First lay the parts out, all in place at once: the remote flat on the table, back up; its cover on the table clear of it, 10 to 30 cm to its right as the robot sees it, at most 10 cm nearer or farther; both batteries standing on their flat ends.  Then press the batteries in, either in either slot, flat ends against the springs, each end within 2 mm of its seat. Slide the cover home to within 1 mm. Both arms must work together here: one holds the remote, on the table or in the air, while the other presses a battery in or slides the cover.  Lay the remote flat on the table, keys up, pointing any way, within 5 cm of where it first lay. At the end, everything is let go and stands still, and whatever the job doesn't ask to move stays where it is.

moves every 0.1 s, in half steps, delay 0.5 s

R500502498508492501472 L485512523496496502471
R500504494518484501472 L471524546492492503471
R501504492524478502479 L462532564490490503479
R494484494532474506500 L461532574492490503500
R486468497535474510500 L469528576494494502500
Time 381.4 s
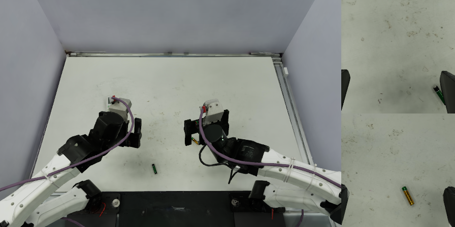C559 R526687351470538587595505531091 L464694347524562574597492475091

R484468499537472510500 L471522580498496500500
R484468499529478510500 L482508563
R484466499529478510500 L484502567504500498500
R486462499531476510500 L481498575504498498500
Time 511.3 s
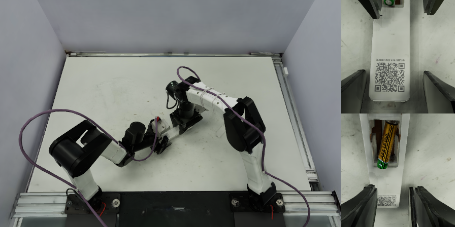C559 R511729365504600496557494418034 L499735360577541550555499416057

R498494502 L496506506
L494506504
L494506504
L494506504
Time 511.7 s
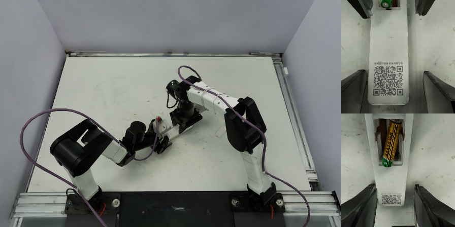C559 R510727367502600498554497416034 L500735360578541548553499415057

L494506504
L494506504
L494506502
L494504502
L494506502
L494504502
R510510505 L492504503
R519516509 L490504503
R527520512 L488504505
R529520510 L488504505
R518512505 L490504503
R508506501 L492506501
R502504496 L492506501
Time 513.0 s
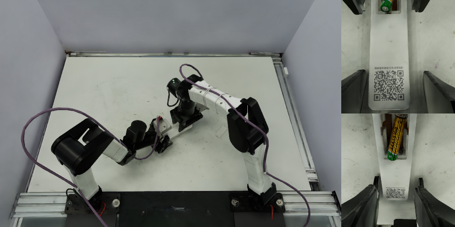C559 R510726367501600499554499416034 L501735360578541547552499415057

R502504496 L492504501
R504510494 L492506501500496502460
R504516494 L494504502498496502460
R502518494 L496504498498498502460
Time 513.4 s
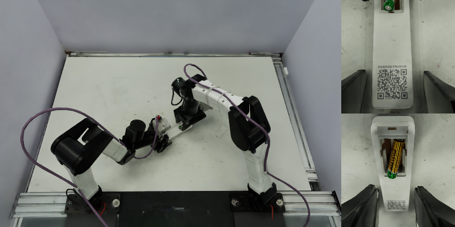C559 R514728369501600499552499415034 L500735361578541547552499415057

R502518498 L498504496498500502464
R500518500 L498504496498500500464
R502522498 L498504496498500500464
R502518498 L500504496
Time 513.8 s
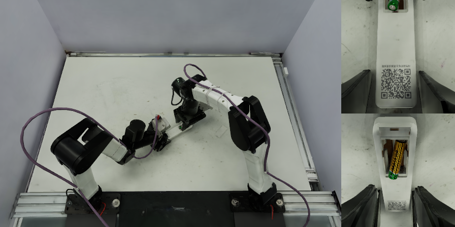C559 R514729369501600499553499415034 L499735362577541549553499415042

R502516496 L498504496
R502512498 L498504496
R502510496 L498504496
R504510496 L498504496
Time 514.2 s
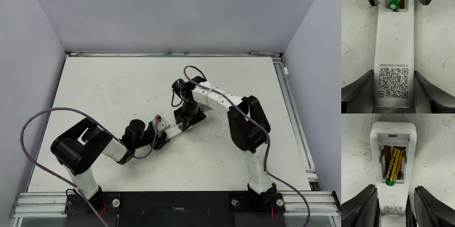C559 R514731369500600499553499415034 L499735362577541549554499416036

R504510494 L498504496
R504510494 L498504496
R502510496 L498504496
R500506498 L498504496
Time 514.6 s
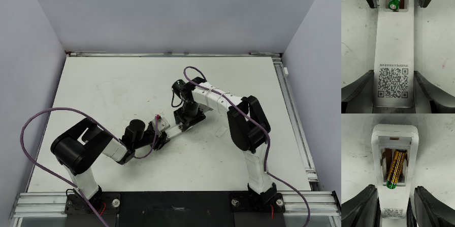C559 R514732369500600500553500415034 L499735362577541549554499416036

R500506500 L498504496
R500506500 L500504496
R500506500 L500502496
R500504500
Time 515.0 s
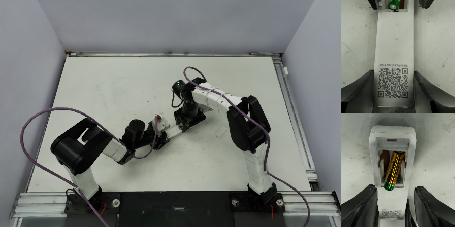C559 R514732369500600499554499416034 L499735362577541549554499416036

hold
hold
hold
hold
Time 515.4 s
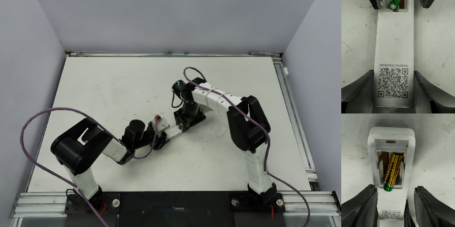C559 R514732369500600499554499416034 L499735362577540549554499416036

hold
R500498500500500500476
R500498500500500500476
R500498500500500500482
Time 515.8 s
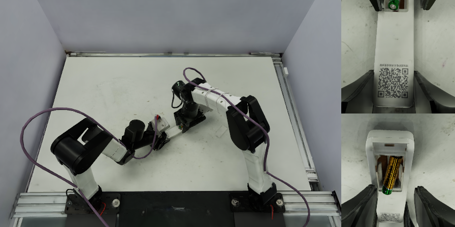C559 R514733369501600499554498416034 L499735362577540549554499416036

hold
hold
hold
hold
hold
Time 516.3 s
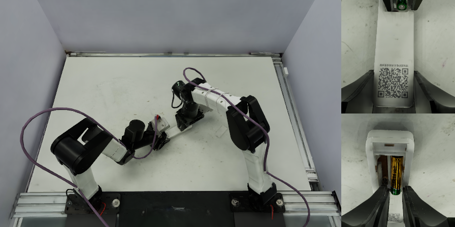C559 R514733369501600499554498416010 L499735362577540549554499416036

hold
hold
hold
R500498500500500500509
R500498500500500500509
R500498500500500500507
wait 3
R494490500500502500500
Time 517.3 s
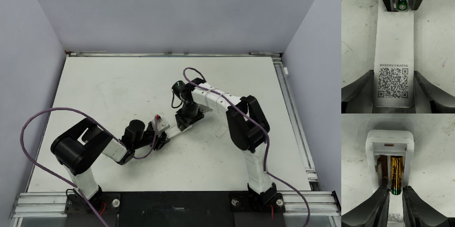C559 R514733369501600499554498416018 L499735362577540549554499416036

R490482497500504500500
R480482493
R477486487500506500500
R471494478498506500500
R469498476
R471500478
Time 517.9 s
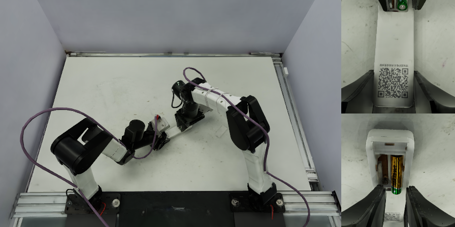C559 R514732369501600499554499416018 L499735362577540549554499416036

R479500485
R489504489498506498482
R493504492498506498482
R494506494498504498489
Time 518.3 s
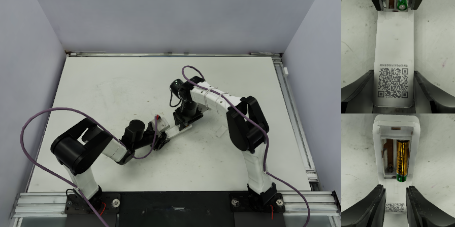C559 R511730368500600499554499416018 L499735362577540549554499416036

R494506494
R494506494
R494504494
R496502496
